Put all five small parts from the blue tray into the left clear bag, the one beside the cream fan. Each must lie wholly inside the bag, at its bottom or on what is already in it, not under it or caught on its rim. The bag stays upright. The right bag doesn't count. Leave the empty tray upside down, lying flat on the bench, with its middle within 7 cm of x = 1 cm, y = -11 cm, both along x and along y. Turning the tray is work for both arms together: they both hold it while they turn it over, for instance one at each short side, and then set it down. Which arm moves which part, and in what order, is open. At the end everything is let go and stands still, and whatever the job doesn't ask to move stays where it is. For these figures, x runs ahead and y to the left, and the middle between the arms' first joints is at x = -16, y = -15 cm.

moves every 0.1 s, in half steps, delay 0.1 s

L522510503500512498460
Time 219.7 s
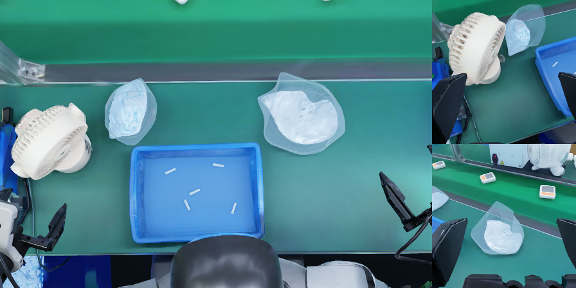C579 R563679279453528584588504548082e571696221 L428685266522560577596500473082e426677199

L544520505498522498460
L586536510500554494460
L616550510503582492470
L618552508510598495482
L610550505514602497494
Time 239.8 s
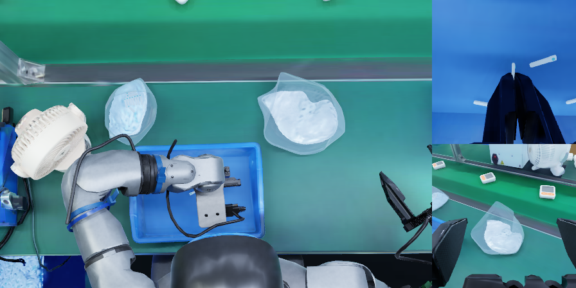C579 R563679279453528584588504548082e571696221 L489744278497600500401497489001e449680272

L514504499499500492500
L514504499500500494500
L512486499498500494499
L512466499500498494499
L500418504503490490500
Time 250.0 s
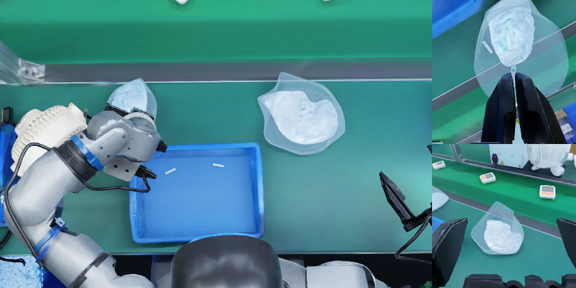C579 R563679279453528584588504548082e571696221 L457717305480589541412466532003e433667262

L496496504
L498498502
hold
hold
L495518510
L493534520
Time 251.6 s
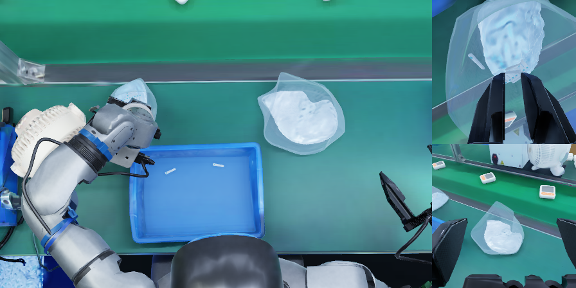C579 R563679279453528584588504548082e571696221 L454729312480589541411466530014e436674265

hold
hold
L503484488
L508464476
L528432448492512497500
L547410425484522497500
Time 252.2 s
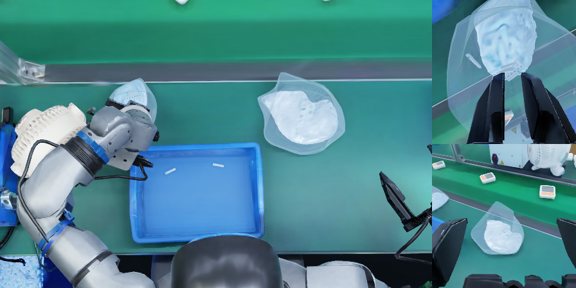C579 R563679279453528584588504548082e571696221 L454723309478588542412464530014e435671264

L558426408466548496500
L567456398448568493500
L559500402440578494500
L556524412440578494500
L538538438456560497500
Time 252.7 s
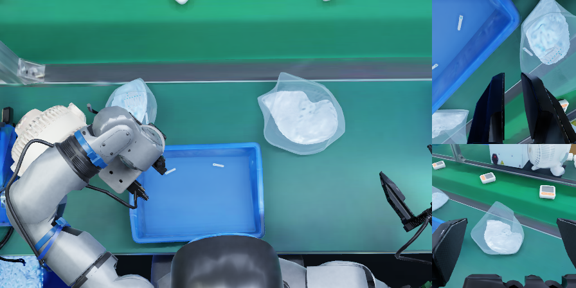C579 R563679279453528584588504548082e571696221 L468716289497599516436486576014e436665264

L518536465474542500500
L509548479482528499500
L511562481484526499500
L509570489492518499500
L506570496498510500500
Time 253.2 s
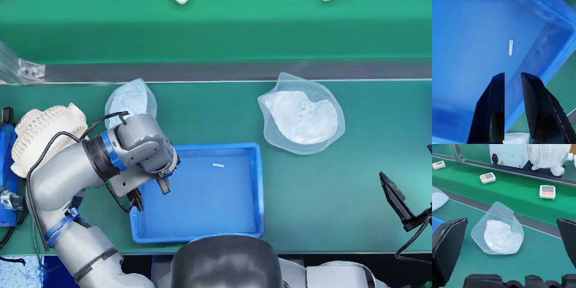C579 R563679279453528584588504548082e571696221 L471728282500600499456501590014e439671267

L506554500
L504538502e506500504
L502520500e504486504
L500510498
L501508492
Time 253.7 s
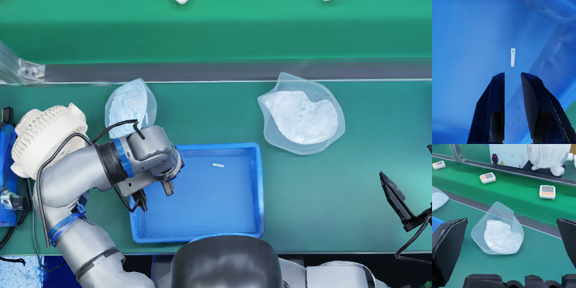C579 R563679279453528584588504548082e571696221 L472736283501600500458500591014e440675268

L500502496
hold
hold
hold
hold
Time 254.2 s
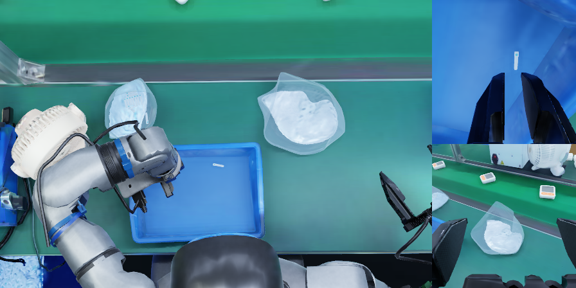C579 R563679279453528584588504548082e571696221 L472736283501600499458501591014e440675268

L498510502
L496520504
L493532508
L494538506500502502500e506500504
L496534506e508496505
L496532502
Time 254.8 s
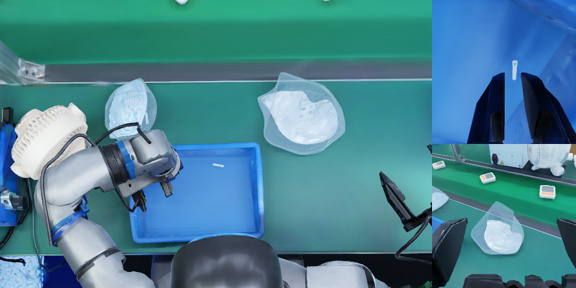C579 R563679279453528584588505548082e571696221 L471741284500600499459501591014e440676268

L496524500
L498516500
L498508500
L496508500e502494502
L498508498500500500494
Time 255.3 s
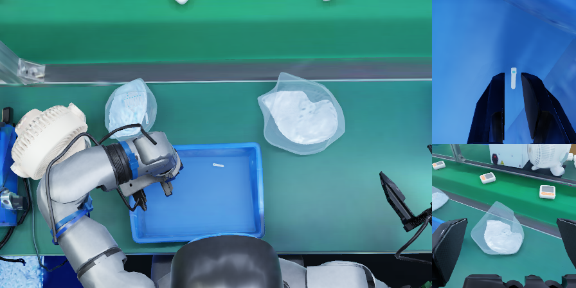C579 R563679279453528584588504548082e571696221 L471744284500600498459502591014e441676268

L496508496500500502494
L498508496500498500494
L500508494
L501508492
L501508490
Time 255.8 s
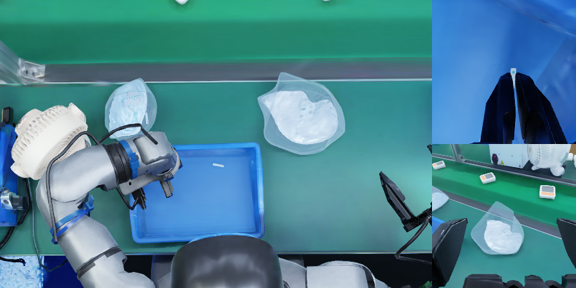C579 R563679279453528584588505548082e571696221 L470744285500600501459499591003e441674268

L501506490
L501506490
L501490490496500500496
L501472492
L498426498500490496500
L493390508505480490498
L489378515509456481498
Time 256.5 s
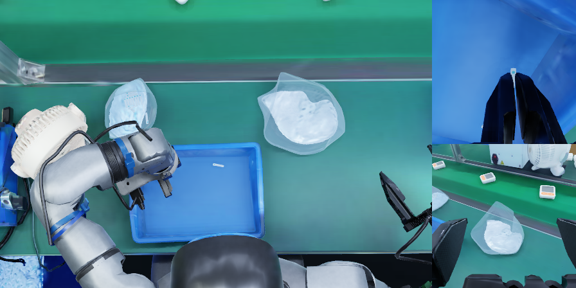C579 R563679279453528584588505548082e571696221 L469733285502600502453499588003e438669266

L491386521512440473498
L484412531514418473498
L481434539512408477498
L473462546511398487498
L464480552508394497498
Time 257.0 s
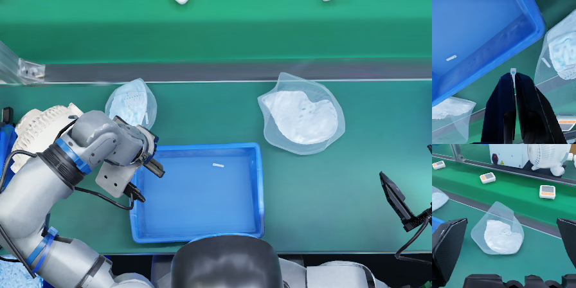C579 R563679279453528584588505548082e571696221 L464715293511598518412501548003e432659259

L463498550508406503498
L461506549508418507498
L469506540506442506498
L476506532504460504498
L485502517504478502498e500512504
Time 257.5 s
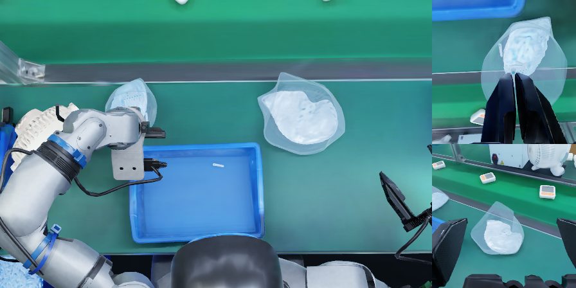C579 R563679279453528584588505548082e571696221 L457716302495597525400496495003e432659259

L493500510502490500498e498510502
L502492506
L502490506
L504492504
L504494504
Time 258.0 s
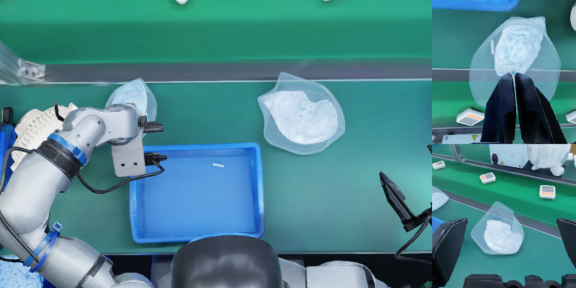C579 R563679279453528584588505548082e571696221 L456716303493597525401495491003e432660259

L502494502
L502496502
hold
hold
hold
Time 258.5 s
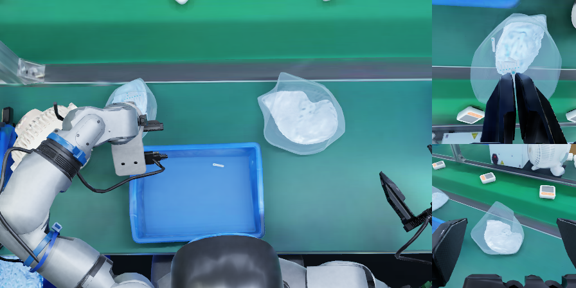C579 R563679279453528584588505548082e571696221 L456716303493596525401496490003e432660260

hold
L500520506
L497540512
L495556518
L491558521
L489552519
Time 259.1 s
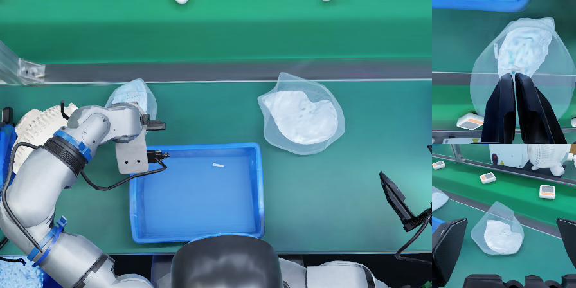C579 R563679279453528584588505548081e571696221 L457723305495597525400497491003e433663262

L489542517
L489528511
L492520505
L494512502502500502514
L496508500500500502513
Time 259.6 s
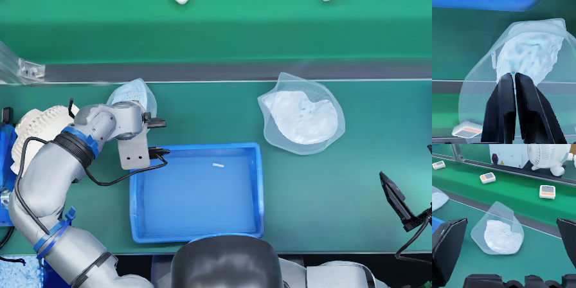C579 R563679279453528584588505548081e571696221 L456729308494596526401496490005e435666264

L496506500500500502509
L496506498
L496506498
L496506498
L501482490
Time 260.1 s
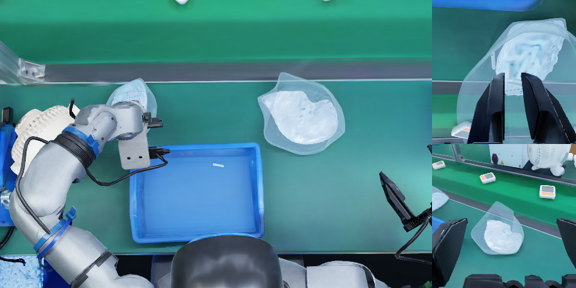C579 R563679279453528584588505548081e571696221 L455729308494596526401496490014e435666263

L505456482
L535424462500486496500
L566408446499474490500
L586428442497458486500e498486496
L582456445495448486500e511496511
